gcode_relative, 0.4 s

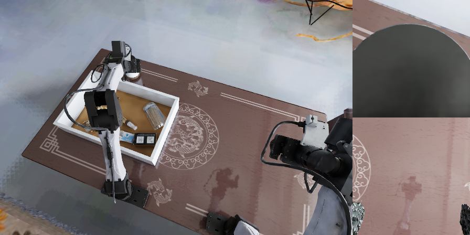R 273 -272 314, 48 0 -88, 1 -100 1, 94. L 586 449 89, 60 22 -77, 35 -94 0, 93. Camera 41 12 828, 40 13 -91, 30 -95 0

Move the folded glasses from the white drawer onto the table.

T2 G91 G1 X-29.9 Y13.4 Z67.4 A-4.3 B-2.6 C19.2 S87.9
